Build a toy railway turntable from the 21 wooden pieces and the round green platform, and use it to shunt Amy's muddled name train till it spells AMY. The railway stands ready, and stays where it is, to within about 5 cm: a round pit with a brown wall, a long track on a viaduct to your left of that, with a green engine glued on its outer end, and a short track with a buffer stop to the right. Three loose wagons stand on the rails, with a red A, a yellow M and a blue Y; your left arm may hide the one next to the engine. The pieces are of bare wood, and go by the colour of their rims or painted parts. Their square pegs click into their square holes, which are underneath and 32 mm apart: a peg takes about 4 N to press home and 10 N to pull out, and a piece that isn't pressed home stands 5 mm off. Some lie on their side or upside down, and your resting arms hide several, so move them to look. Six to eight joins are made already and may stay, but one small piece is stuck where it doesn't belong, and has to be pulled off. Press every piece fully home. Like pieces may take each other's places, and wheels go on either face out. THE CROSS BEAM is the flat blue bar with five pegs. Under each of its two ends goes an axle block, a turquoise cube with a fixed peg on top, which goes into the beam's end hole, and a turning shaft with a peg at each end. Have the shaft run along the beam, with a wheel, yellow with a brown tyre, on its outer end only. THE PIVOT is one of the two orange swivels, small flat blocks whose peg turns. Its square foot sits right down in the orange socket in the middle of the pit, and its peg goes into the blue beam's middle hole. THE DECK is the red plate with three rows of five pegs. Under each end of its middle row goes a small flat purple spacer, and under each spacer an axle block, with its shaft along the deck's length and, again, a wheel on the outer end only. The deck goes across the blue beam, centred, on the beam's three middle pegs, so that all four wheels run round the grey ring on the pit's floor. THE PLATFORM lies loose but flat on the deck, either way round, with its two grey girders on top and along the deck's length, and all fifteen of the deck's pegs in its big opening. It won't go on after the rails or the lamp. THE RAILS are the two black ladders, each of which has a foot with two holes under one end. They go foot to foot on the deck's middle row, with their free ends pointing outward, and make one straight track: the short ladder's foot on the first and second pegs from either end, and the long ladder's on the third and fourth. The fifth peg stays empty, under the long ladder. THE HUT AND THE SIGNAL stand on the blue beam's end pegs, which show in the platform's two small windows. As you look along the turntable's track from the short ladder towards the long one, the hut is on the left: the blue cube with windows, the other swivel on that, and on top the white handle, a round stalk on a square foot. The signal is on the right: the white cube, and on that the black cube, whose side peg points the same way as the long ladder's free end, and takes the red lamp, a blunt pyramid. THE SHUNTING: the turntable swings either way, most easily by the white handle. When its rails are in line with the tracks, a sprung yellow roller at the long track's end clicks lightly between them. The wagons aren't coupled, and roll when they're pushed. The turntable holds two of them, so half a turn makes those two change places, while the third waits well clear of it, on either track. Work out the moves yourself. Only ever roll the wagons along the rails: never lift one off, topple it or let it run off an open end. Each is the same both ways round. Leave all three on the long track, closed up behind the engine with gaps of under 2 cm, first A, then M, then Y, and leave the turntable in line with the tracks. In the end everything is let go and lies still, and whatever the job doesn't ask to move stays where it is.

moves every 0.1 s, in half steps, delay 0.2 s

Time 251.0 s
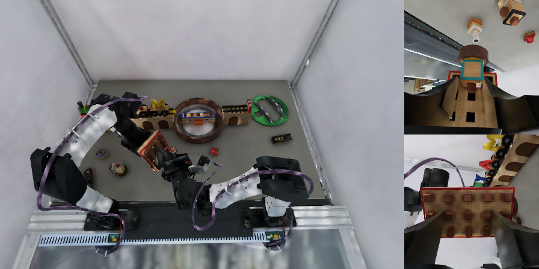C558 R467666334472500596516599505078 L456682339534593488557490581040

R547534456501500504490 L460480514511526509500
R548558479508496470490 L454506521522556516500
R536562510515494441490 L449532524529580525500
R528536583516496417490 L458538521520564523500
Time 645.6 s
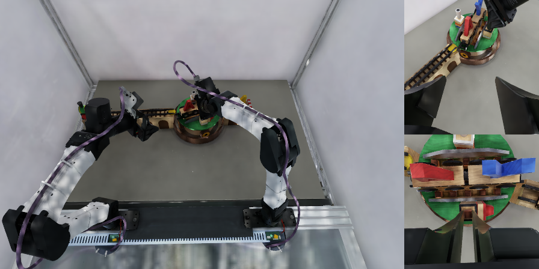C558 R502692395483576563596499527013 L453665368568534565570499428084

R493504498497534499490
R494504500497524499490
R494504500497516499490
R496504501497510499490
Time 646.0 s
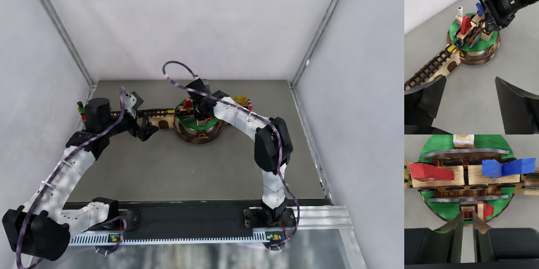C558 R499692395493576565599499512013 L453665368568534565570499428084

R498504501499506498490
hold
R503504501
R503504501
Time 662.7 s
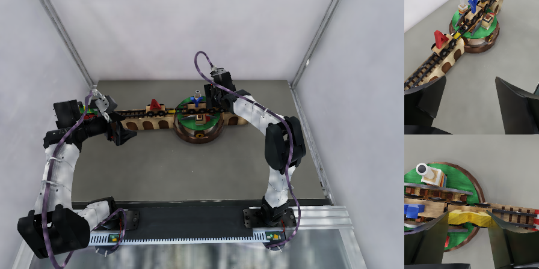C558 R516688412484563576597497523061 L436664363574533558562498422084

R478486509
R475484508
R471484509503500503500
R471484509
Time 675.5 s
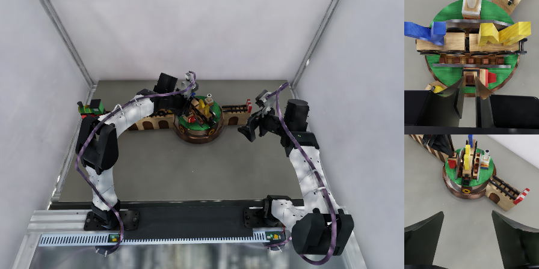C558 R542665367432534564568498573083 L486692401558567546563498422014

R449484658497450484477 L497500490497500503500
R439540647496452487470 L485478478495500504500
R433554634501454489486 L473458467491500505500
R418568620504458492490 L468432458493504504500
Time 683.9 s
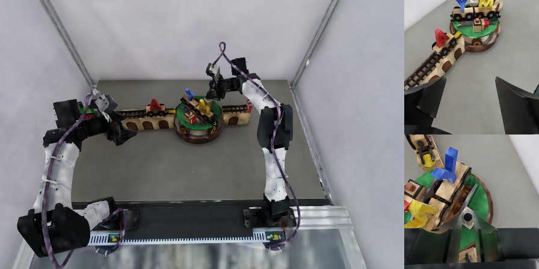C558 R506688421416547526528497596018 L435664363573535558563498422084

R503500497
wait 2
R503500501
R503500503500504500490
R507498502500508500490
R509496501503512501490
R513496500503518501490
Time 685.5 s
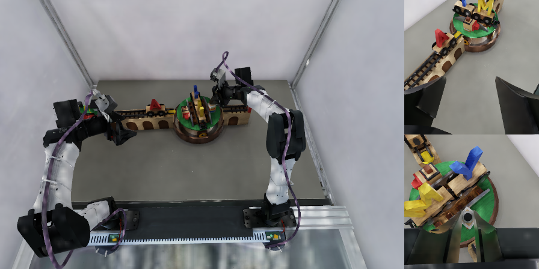C558 R511688412423547543549499587018 L435664363573535558563498422084

R507496489504538501490
R505496490504536501490
R503498489503536501490
R501498489503536501490
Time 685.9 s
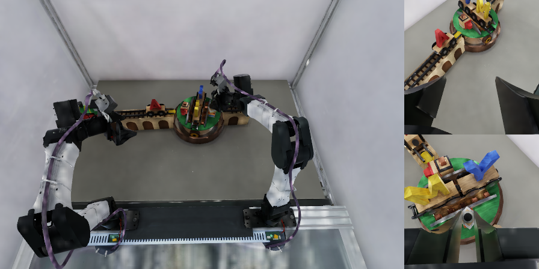C558 R511688406430547553560498580018 L435664363573535558563498422084

R500500487501536502490
R496500489501536502490
R494502487501534502490
R490502488500534500490
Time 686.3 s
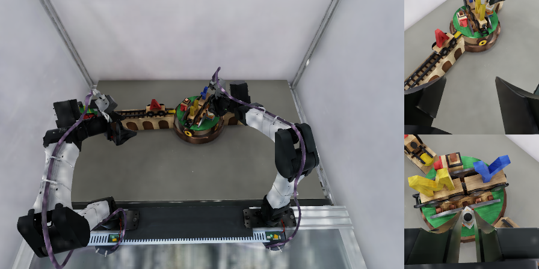C558 R509688402437547562569498572018 L435664363573535558563498422084

R488504487498534501490
R484504488498532501490
R479504488498532501490
R477504488499528503490
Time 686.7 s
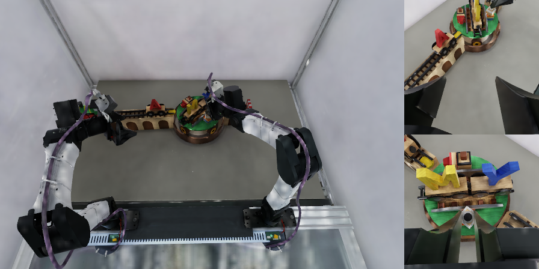C558 R507688398445547569577497563018 L435664363573535558563498422084

R476504491499526503490
R482504495499520503490
R482506497499516503490
R480506498499512503490
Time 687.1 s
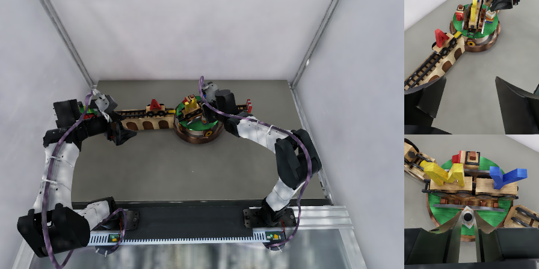C558 R503688396453547575584497555018 L435664363573535558563498422084

R479506498499510503490
R474504498499508503490
R470504499499506503490
R470504499
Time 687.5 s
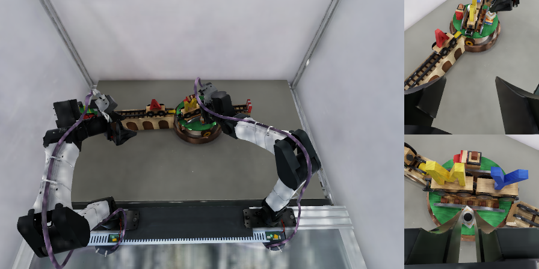C558 R503688396457547577586497550018 L435664363573535558563498422084

R468504499
R471504501
R473504502
R474504504
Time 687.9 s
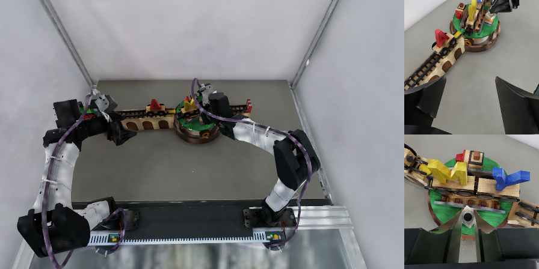C558 R502688395459547578588496548018 L435664363573535558563498422084

R474504504
R476504503
R482504503
R493504504
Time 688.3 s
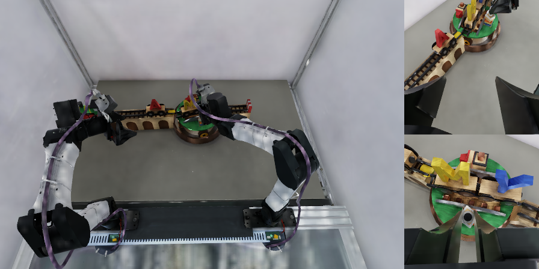C558 R499688395459547578587497548018 L435664363573535558563498422084

R502504506
R506504506
R506504505
R506504505
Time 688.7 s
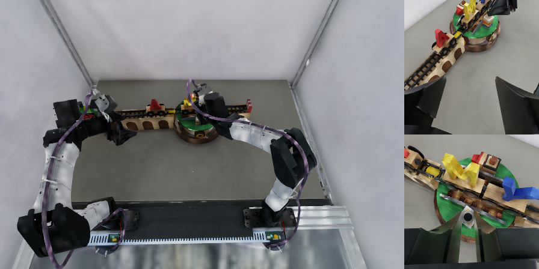C558 R498688395458547577587498549018 L435664363573535558563498422084

R508504504
R505502503
R503504501
hold
R503504501
R503502501
R502502499
R502502499
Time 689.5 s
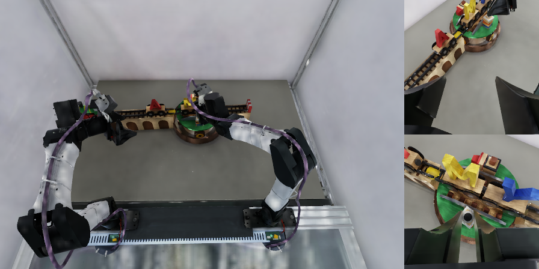C558 R497688395457547577587498549018 L435664363573535558563498422084

R504502499
R504502499
hold
R502502499
R502500499500500500525
R500496500500500500525
R501498497497500499522
R499492498
R512478477499500498500
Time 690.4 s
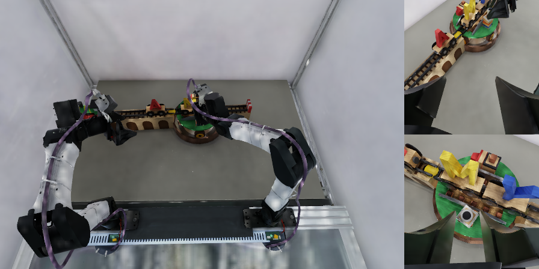C558 R498690395458549576587498549042 L435664363573535558563498422084

R524466457499500496500
R546450446495500485500
R565434440494500473500
R572402484494500454518
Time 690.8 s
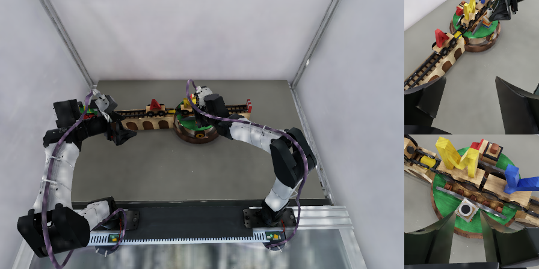C558 R501691391460555574587497550042 L435664363573535558563498422084

R576380529493500437518
R563380575497500436519
R562418592496500439506
R552486572491502452500
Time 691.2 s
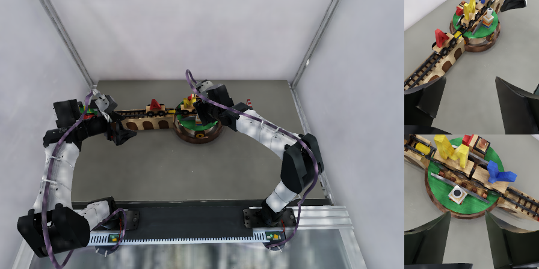C558 R507673394470562572584481551060 L435664363573535558563498422084

R536520554492502467500
R521512527498502482500
R511482515506502492500
R504460511512502498500
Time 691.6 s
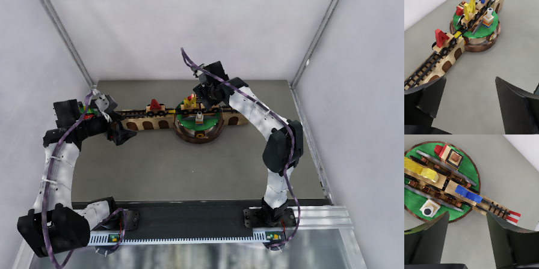C558 R513678404483573567579469553064 L435664363573535558563498422084

R502450512515502500500
R502454512515502500500
R501456510513504500500
R501460510513504502500
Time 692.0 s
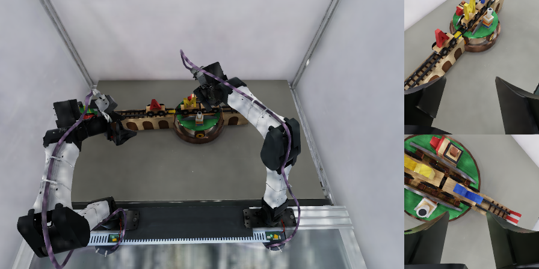C558 R513678404484573567578468554064 L435664363573535558563498422084

R502470506509502501500
R503482501
R500484500
R500484500
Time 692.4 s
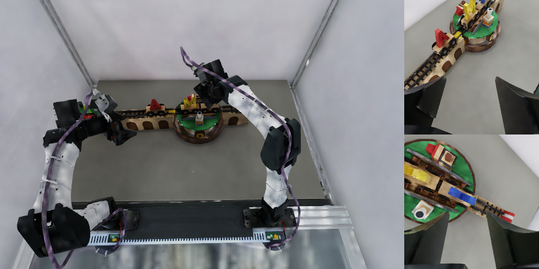C558 R514675406486571569579466551064 L435664363573535558563498422084

R498486501
R498486501
R498488501
R498492501
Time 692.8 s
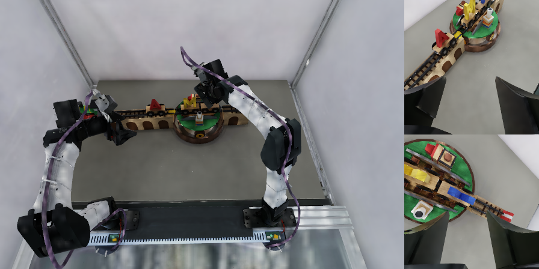C558 R514674406486570570579465551064 L435664363573535558563498422084

R498496501
hold
hold
hold
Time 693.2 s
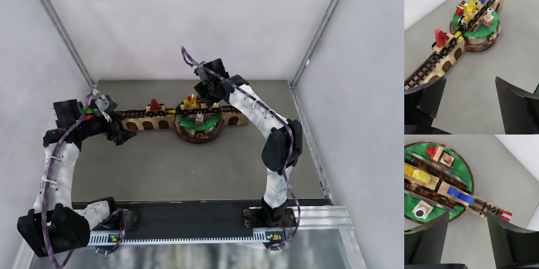C558 R514673406486569571579465551064 L435664363573535558563498422084

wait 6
R491522519503500503500
R483540539506500505500
R482556543
R485582538497500499500
R492604530489500493500
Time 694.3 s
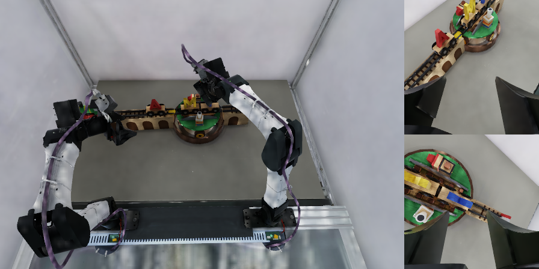C558 R512670409483564575580465548064 L435664363573535558563498422084

R496612522485500492500
R499594511485500492493
R503578501485500492493
R501570497485500492492
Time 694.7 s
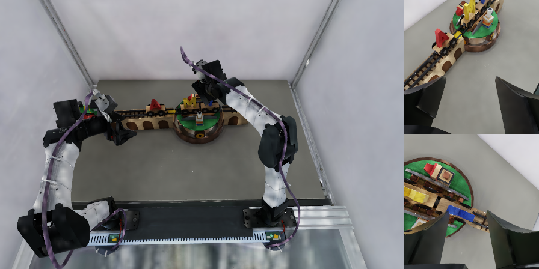C558 R511677413483564575580465548063 L435664363573535558563498422084

R496566495487500492500
R486566494487500492500
R475564493487498493500
R465562494487498493500
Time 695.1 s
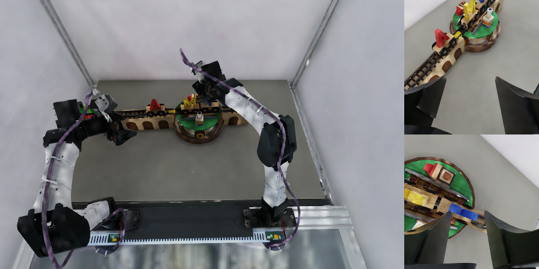C558 R510678414483565574580465548056 L435664363573535558563498422084

R451556492489498493500
R446546494490498495500
R450540493492500496500
R464540490492502494500
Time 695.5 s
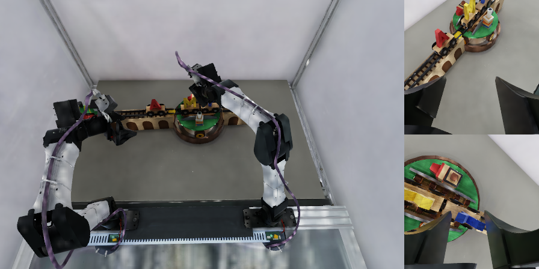C558 R505681414482566573578465551056 L435664363573535558563498422084

R476544491490502495500
R481544491490502495500
R482546491490502495500
R486546490490502495500
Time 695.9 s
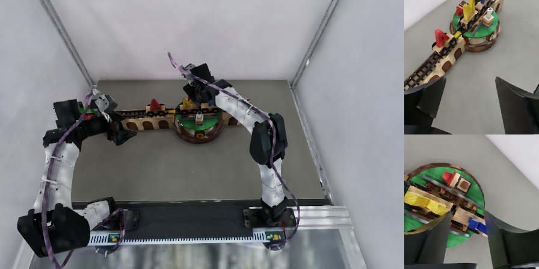C558 R500681414480565573578465552056 L435664363573535558563498422084

R489544491490502495500
R491546490487502493509
R490548488487502493509
R499536477486504494508 L489508505494490502500
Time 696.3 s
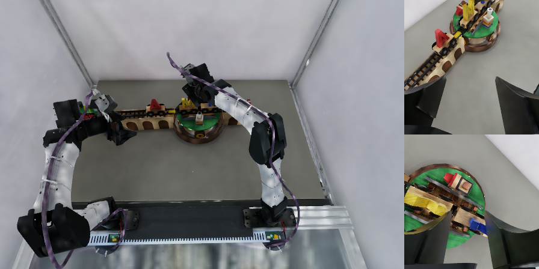C558 R500681414480565574578464552057 L435664363573535558563498422084

R508524466485504492500 L478516511489480505500
R517500455487504492500 L495508564471454513500
R524478449489504493500 L515498617455432518500
R518446442491500499500 L553490657460416519489
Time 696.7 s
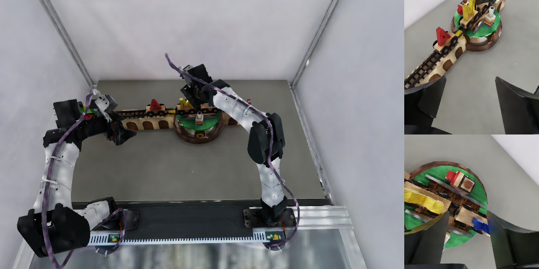C558 R500683412482568571577465553064 L434665364569538561567496426084

R511418436495496504500 L563498675472398519489
R536394432496486520500 L569520656490388514488
R560388429495478537500 L576508638509388508500
R597396420494472548509 L588498621527398500500
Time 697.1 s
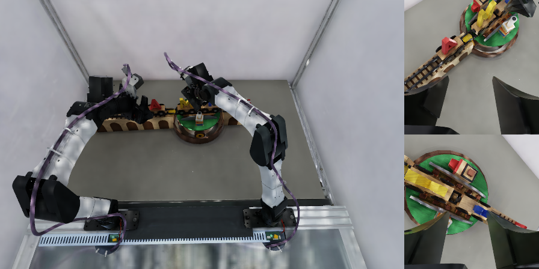C558 R501675405481570569576466555064 L451668384547560565584492447073

R626412415497468551509 L597498610536408493500
R625442403504464553516 L580510588533432492500
R605460394513456555510 L560516571527452492500
R582494374522452552509 L520502550521468493500
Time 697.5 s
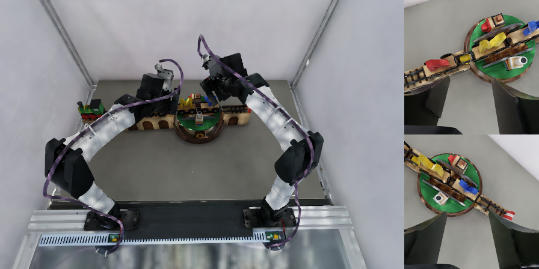C558 R522657394460561569579484560075 L472674397520557580597499476070

R569512364532448551500 L499484536515478493500
R551550375526462538500 L489470526515482493500
R538570394519474528500 L490466522513486494500
R509552441510480518500 L489474518511488495500
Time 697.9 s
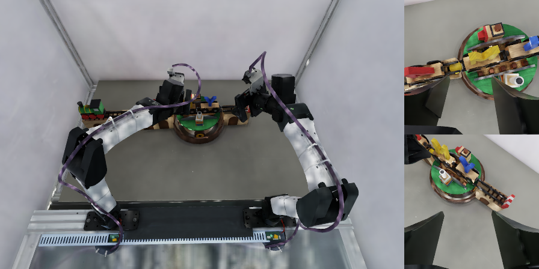C558 R541658374441542569574496567083 L476678400514555582599500483070

R493540471503484510500 L490478516511488496500
R486520494500486506500 L490480516510488497500
R489520497499490504500 L490480514510490497500
R491524497495492504500 L493484511507494496500
